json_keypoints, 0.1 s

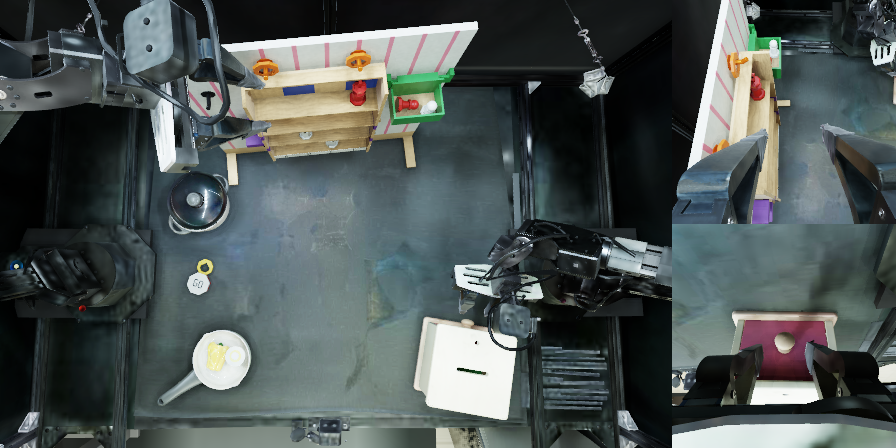R -66 -280 93, -62 12 -78, -17 -99 -2, 39. L 192 79 434, 12 -82 -56, -99 -14 -2, 39. Camera 15 -2 855, 11 -1 -99, 0 -100 1
{"right": {"points": [8.3, -293.6, 186.2, -60.7, -250.3, 93.2, -70.6, -308.8, 92.3]}, "left": {"points": [177.1, 177.2, 500.6, 162.8, 74.6, 433.2, 221.2, 82.7, 434.2]}}

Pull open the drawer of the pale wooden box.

{"right": {"points": [-3.4, -290.4, 172.4, -74.3, -247.0, 80.7, -84.9, -306.3, 80.6]}, "left": {"points": [176.9, 177.1, 500.5, 162.7, 74.5, 433.1, 221.2, 82.7, 434.1]}}
